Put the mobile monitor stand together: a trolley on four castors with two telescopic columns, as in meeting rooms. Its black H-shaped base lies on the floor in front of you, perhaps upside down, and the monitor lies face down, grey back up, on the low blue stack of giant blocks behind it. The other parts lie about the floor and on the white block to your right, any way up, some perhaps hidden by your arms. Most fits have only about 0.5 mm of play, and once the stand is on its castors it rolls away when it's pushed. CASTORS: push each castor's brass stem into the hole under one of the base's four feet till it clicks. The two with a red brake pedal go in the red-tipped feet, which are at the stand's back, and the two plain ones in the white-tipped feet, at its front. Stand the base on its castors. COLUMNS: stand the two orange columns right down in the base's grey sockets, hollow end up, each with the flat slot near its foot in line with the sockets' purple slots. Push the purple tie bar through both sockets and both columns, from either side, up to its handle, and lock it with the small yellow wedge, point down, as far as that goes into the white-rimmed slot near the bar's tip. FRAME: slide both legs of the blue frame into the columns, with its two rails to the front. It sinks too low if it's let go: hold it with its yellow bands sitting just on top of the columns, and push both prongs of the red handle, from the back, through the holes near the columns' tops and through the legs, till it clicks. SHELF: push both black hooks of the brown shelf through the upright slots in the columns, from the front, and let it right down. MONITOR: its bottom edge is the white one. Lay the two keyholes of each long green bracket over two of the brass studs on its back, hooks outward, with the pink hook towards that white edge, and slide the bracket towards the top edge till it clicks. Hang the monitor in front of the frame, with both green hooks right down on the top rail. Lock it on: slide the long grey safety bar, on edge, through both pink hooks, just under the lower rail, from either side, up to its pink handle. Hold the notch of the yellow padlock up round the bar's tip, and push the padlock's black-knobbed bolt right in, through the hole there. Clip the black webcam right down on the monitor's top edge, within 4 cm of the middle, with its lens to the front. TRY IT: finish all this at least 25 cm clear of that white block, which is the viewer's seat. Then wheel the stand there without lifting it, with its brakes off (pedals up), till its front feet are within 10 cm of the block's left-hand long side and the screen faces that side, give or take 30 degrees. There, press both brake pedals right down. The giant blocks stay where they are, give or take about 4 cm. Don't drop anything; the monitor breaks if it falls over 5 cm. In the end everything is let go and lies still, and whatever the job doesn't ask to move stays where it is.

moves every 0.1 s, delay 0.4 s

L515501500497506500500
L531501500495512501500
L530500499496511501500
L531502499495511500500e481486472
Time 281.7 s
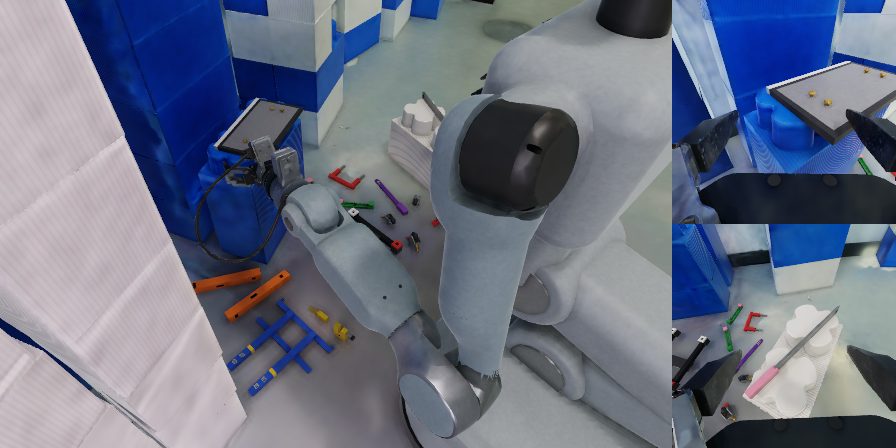C549 R597664520429560536547503588102e689623411 L447652437445522580583500556101e540651302

L535504499494513500500e475484470
L528503499495511501500
L529506500495511501500
L534508500494514501500
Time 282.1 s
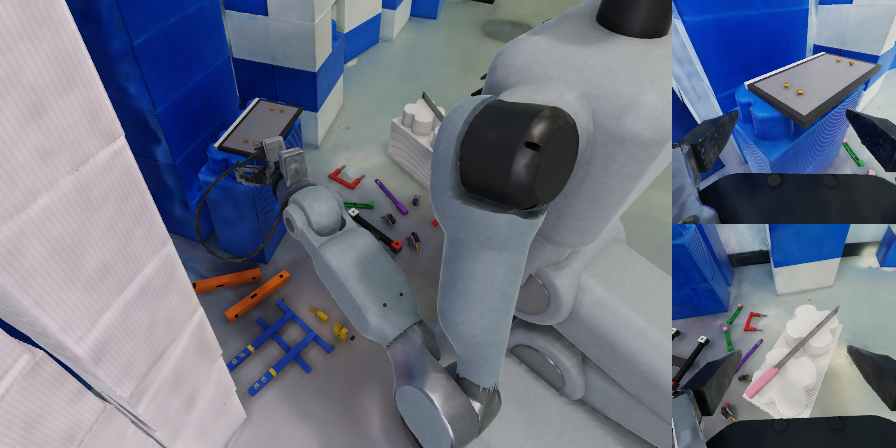C549 R597664520429560536547503588102e689623411 L458653437458528586590504543101e536648296

L526506499495511500500
L524509499495511500500
L531513499494514501500
L523511499495510501500
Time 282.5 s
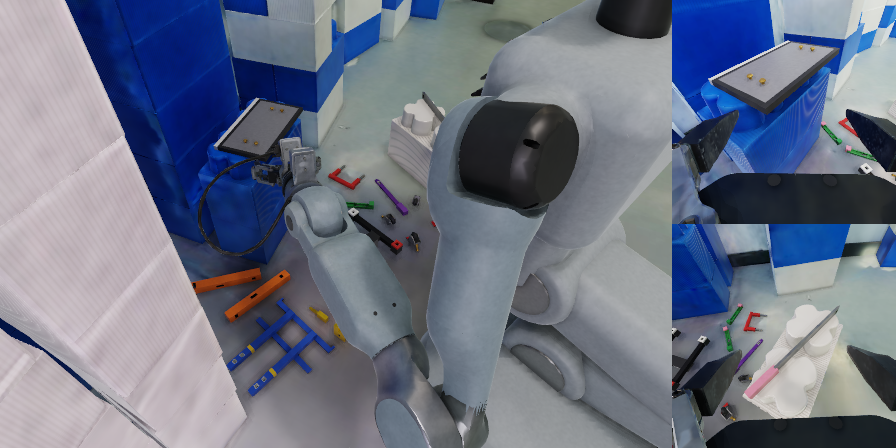C549 R597664520429560536547503588102e689623411 L471655437474534590596508525101e528643287

L521514499495510501460e477488492
L527519500494514501460e470485493
L520515500495510501469
L518517500495510500488
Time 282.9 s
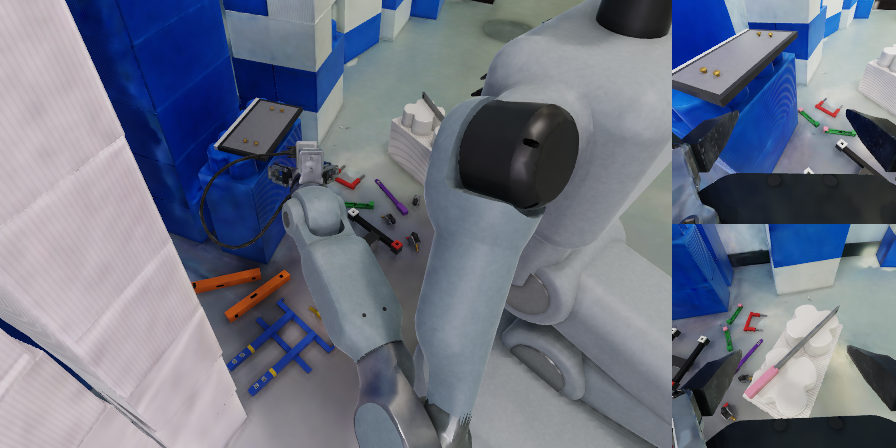C549 R597664520429560536547503588102e689623411 L481659436487541591599510509101e521638283

L523524499494513500500
L516521499496510501500
L516523499496510501500
L519529499494512501500
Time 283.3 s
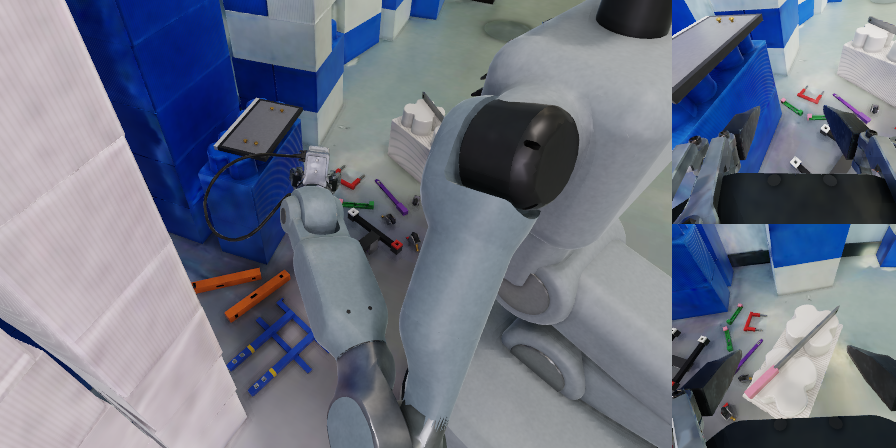C549 R597664520429560536547503588102e689623411 L491666436502547588599510492062e512635282

L516528500495511500500
L514528500496510500500
L512533499495511501500e482499513
L513534499494511501500e483500516
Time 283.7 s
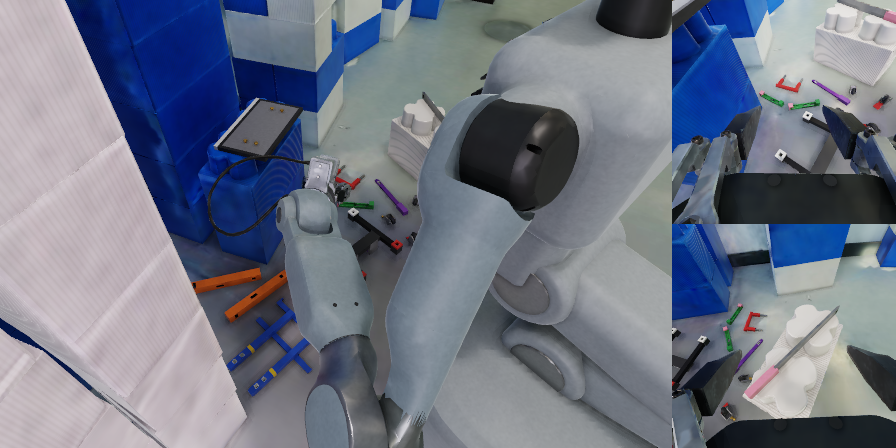C549 R597664520429560536547503588102e689623411 L498676435516554583596511475062e506633284

L510535499495510501500
L511536500496510500500
L510538500495510500500
L508537500495509500500
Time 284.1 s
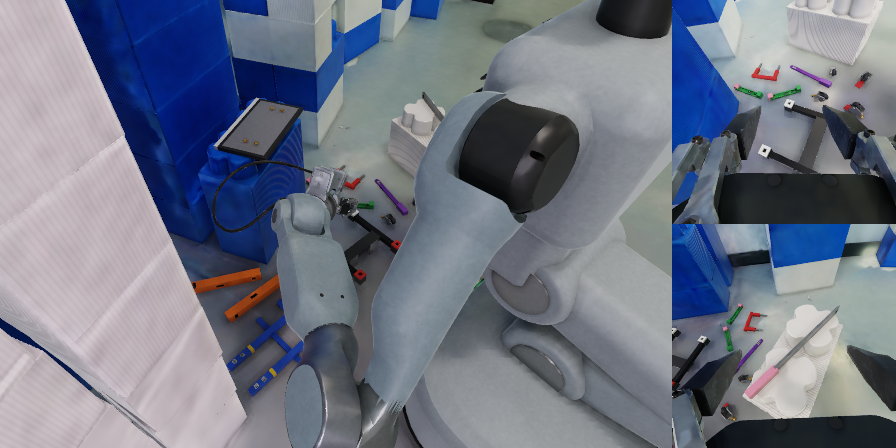C549 R597664520429560536547503588102e689623411 L504688434528559576591509460062e500633289

L507537500496508500500
L507537500496509501500
L506538500496509501500
L503537501496508500500
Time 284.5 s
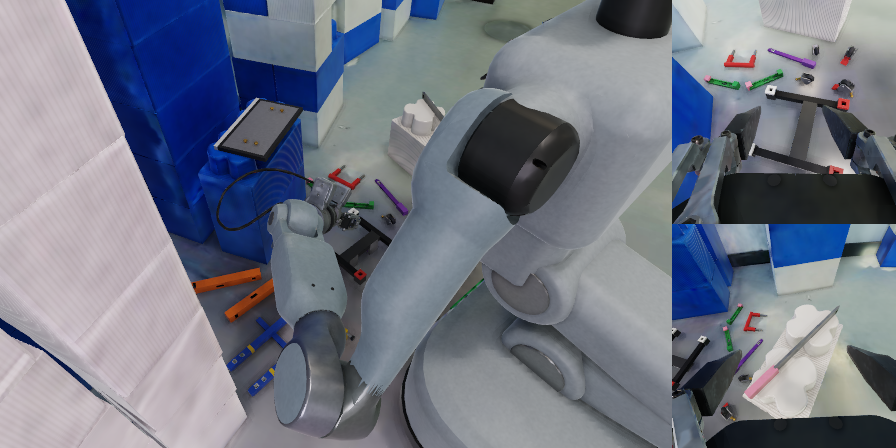C549 R597664520429560536547503588102e689623411 L508702434538564567584507447062e496636297

L503536499496507500500
L501523500497504500500
L501519500498503500500
L501518501499503500500
